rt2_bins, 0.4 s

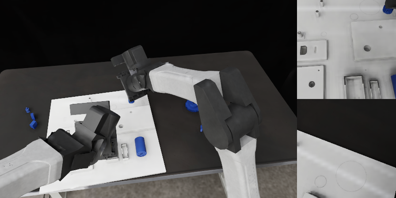R 471 -16 89, 63 30 -72, 43 -90 -1, 12. L 259 86 111, 72 -4 -70, -3 -100 2, 51. Camera -117 0 707, 68 -9 -73, -14 -99 -1

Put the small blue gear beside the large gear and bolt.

0 114 84 128 128 128 108 255 114 83 124 128 127 128 79
